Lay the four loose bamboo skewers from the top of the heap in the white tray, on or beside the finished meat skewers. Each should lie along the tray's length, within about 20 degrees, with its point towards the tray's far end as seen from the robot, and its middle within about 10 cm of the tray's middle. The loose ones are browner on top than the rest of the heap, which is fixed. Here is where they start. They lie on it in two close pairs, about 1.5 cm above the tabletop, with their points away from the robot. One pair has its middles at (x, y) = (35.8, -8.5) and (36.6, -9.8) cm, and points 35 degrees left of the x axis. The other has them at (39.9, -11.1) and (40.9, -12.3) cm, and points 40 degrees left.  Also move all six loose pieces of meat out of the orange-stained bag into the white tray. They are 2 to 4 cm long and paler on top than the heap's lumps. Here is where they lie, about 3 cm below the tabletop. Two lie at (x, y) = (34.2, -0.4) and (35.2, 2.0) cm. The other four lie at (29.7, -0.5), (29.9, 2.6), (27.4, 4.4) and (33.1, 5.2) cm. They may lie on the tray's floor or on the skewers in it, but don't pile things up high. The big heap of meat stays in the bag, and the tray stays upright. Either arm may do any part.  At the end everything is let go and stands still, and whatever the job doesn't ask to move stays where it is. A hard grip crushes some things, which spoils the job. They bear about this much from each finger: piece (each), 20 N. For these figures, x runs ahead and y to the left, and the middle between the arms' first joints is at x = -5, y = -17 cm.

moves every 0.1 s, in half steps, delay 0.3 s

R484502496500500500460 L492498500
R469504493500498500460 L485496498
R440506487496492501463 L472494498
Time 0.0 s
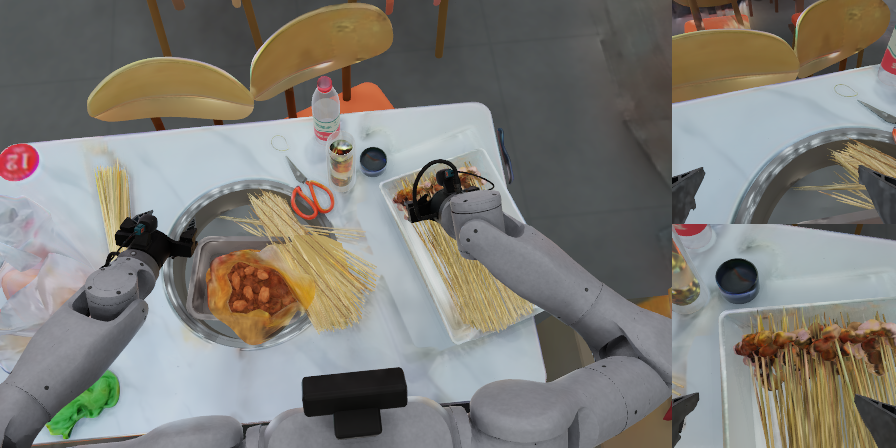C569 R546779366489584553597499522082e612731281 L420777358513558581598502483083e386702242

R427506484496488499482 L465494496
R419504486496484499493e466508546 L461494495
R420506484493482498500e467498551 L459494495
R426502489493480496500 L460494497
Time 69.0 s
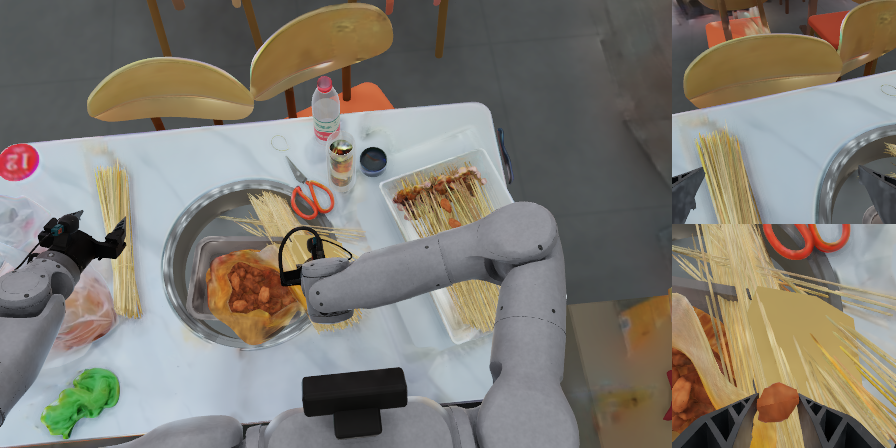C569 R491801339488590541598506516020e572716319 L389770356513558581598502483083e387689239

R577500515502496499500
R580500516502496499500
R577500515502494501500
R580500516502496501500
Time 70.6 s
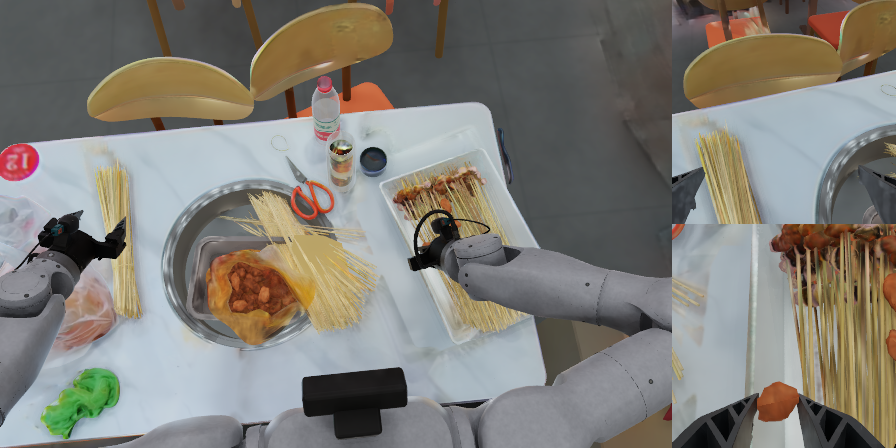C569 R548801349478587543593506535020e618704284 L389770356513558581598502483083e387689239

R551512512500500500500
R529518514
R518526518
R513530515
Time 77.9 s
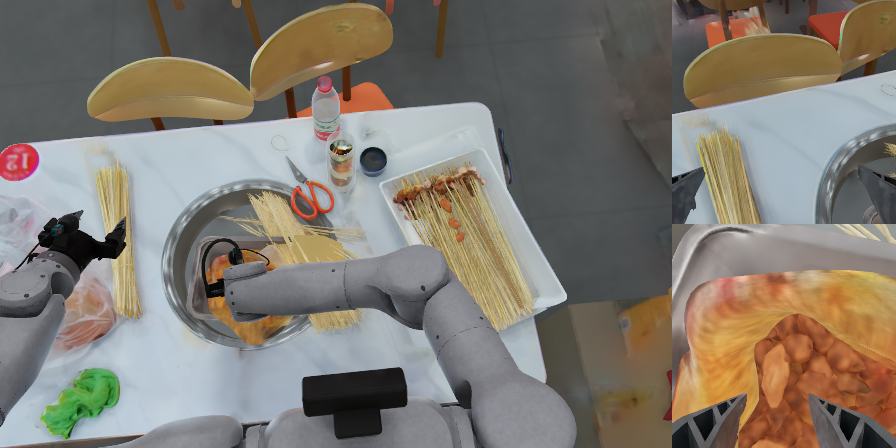C569 R444824337477592532596515525032e532737310 L389770356513558581598502483083e387689239

R498512501
R497508503
hold
hold
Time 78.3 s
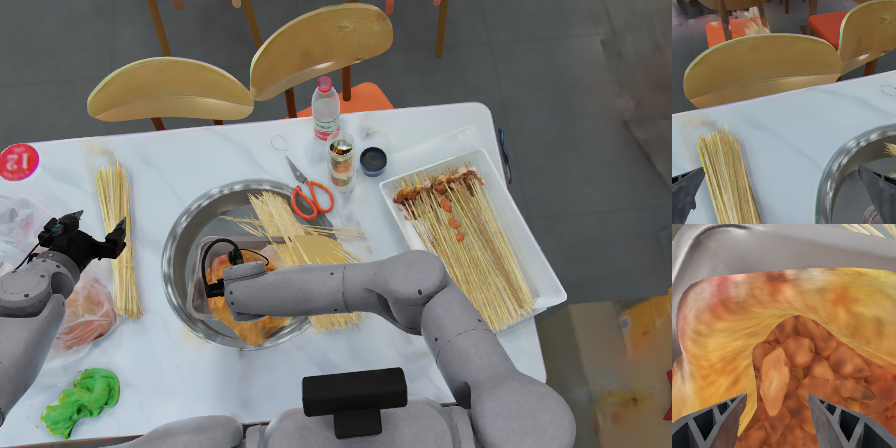C569 R444826338477592532596515525032e531738308 L389770356513558581598502483083e387689239

hold
hold
R498508501
R496516501
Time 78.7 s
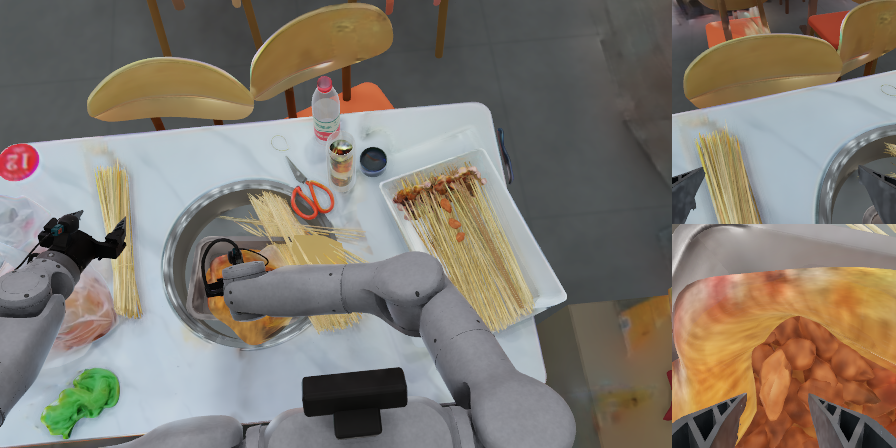C569 R443826338477592532596515525032e530739308 L389770356513558581598502483083e387689239

R496518501
R496514501
R496512501
R498512501500502500500
R498512501
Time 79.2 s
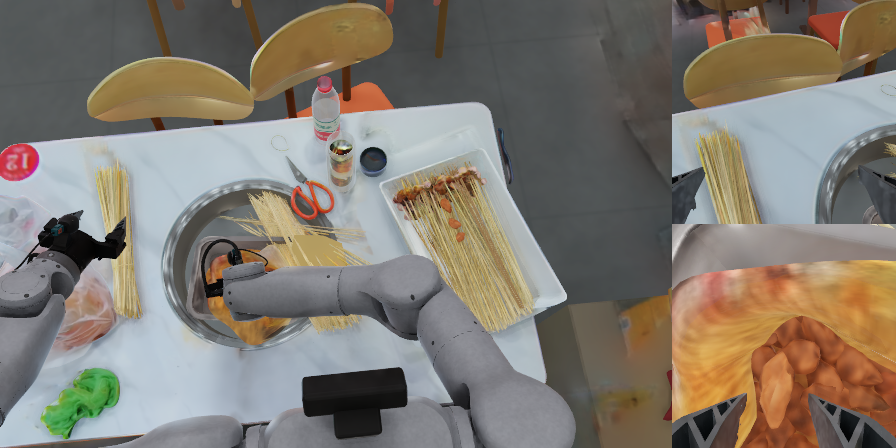C569 R443829339477592532596515525032e529739307 L389770356513558581598502483083e387689239

R499510502
R499508502
R500504500
hold
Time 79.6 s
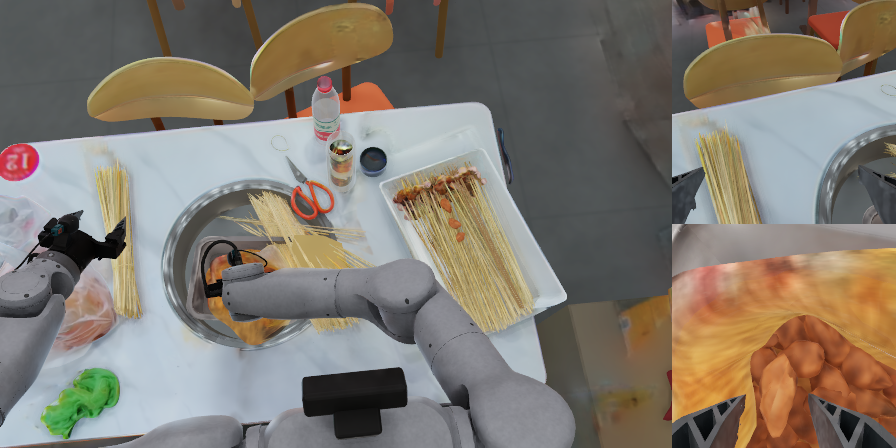C569 R442831339477592532596515525032e528740305 L389770356513558581598502483083e387689239

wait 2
R500500500500500500495
R500500500500500500495
R500500500500500500492
R500500500500500500492
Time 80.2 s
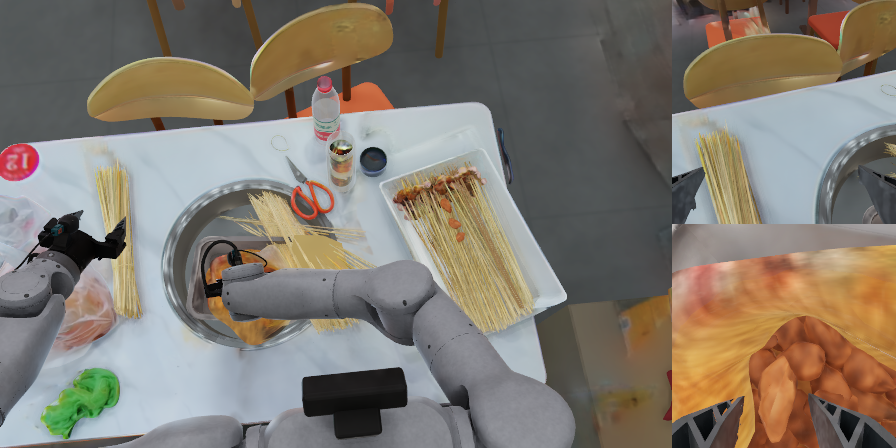C569 R442832339477592532596515524031e527740305 L389770356513558581598502483083e387689239

R500500500500500500492
R500500500500500500492
R500500500500500500492
R500500500500500500492
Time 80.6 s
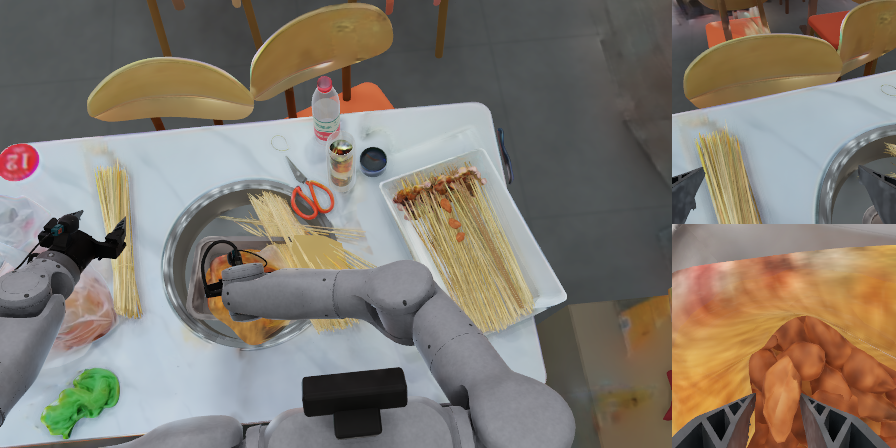C569 R442832339477592532596515525021e527740305 L389770356513558581598502483083e387689239

R500500500500500500495
R500500500500500500506
R503486495
R507472489
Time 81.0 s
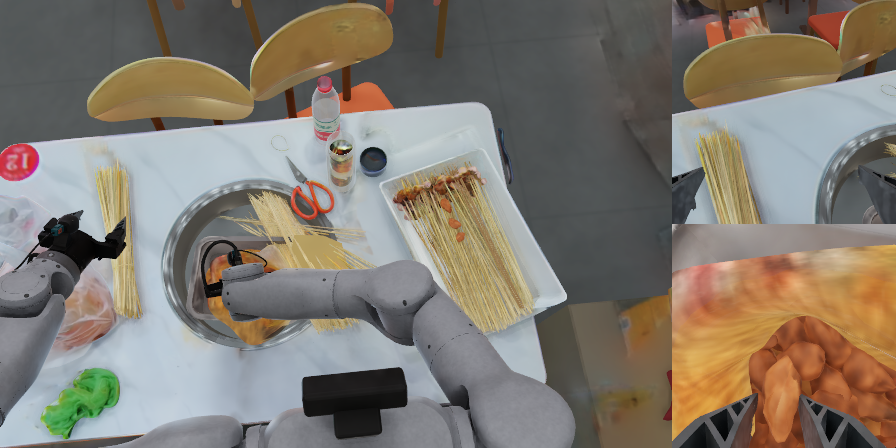C569 R442832339477592532596515525020e528740305 L389770356513558581598502483083e387689239

R514444485
R522426483
R518428484
R516440489
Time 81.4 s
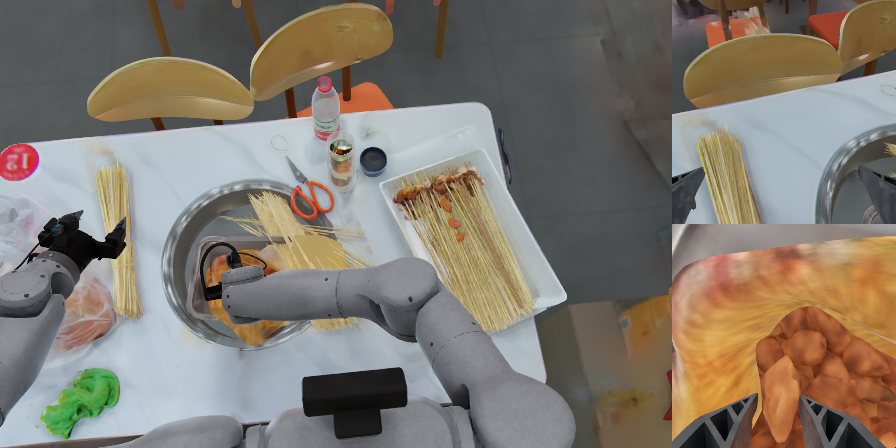C569 R443827336478592532596514525020e531739307 L389770356513558581598502483083e387689239

R519440488
R523434487
R515458495e528496509
R506484505e513504500
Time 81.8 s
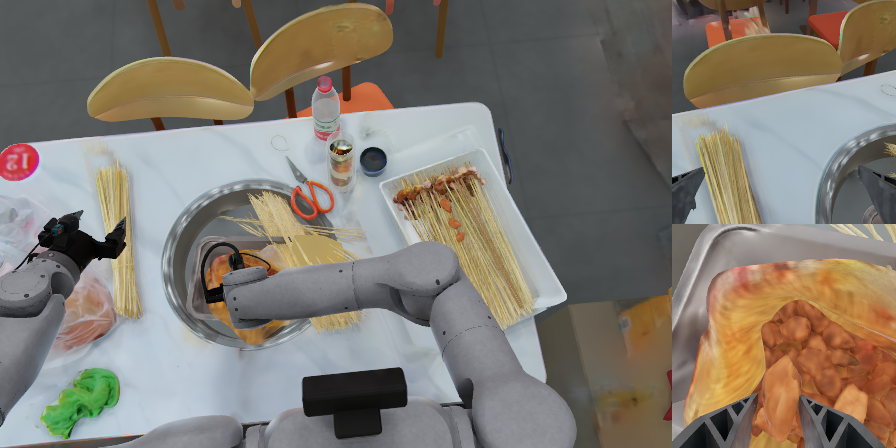C569 R447814332478592532596515525020e537736312 L389770356513558581598502483083e387689239

R504500501
hold
hold
R501500504
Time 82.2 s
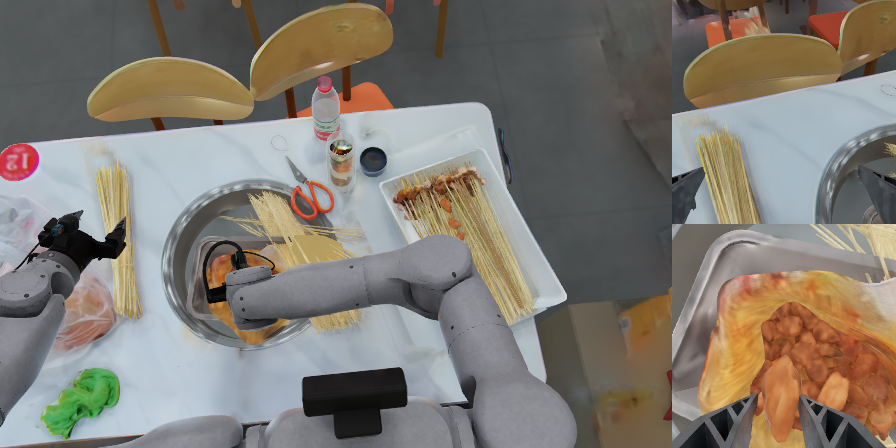C569 R448809331477592532596515525020e541735313 L389770356513558581598502483083e387689239

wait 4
R532476497
R564452491502498501500
R577458500
R579478508
R576488511
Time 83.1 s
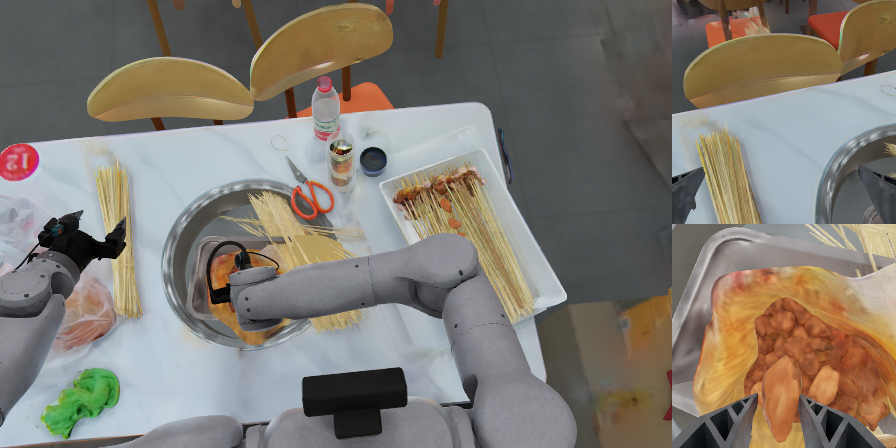C569 R454804329477592532596515525020e546734315 L389770356513558581598502483083e387689239

R576492511502498499500
R576496511e576474503
R578500510502498499500e577472498
R579498512504498501500
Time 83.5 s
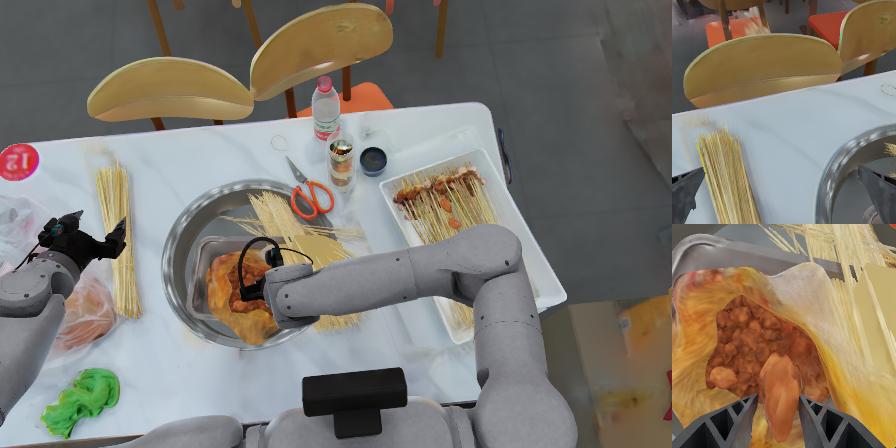C569 R468801330476591533595516526020e562730316 L389770356513558581598502483083e387689239

R581500512
R580502510502498499500
R579500512
R579500512502498499500
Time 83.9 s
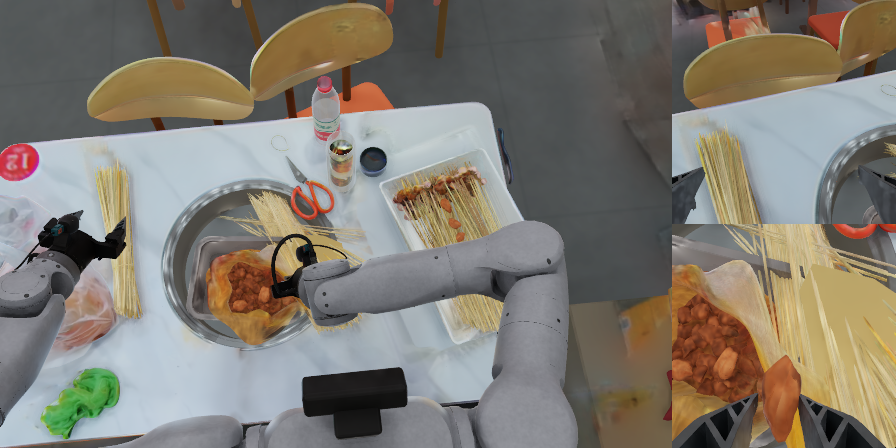C569 R483801332475591534595516528020e576726315 L389770356513558581598502483083e387689239

R578500510
R580500510502498499500
R580500510
R582500509e570484448
